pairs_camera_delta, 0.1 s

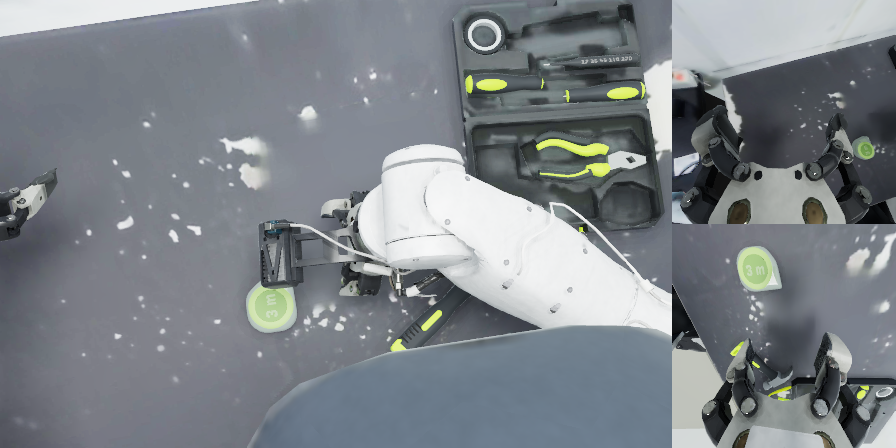R 10 34 973, -30 20 93, -8 -98 18, 87. L -351 -59 848, 10 -68 72, 99 11 -4, 120. Camera 1065, 0 -18 -98

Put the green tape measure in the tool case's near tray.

R: position x=-53 y=+30 z=+15 rotation rx=+2.3 ry=+8.0 rz=-13.7 grip=-1
